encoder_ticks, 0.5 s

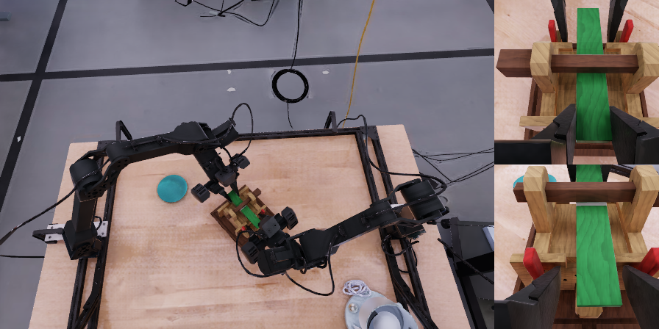R joints 14 110 60 -6 51 49, 28 -32 91, 67 54 -51, 62 -78 -1, 43. L joints 28 121 96 -56 41 75, 104 29 120, -51 -41 -75, -63 78 0, 23. Camera -231 -5 996, 44 -1 -90, -6 -100 -1
2212,3300,2735,1979,2630,2603,43,2370,3421,3137,1414,2512,2906,23

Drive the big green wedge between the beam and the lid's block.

2211,3300,2736,1980,2630,2603,43,2365,3424,3132,1420,2521,2906,38
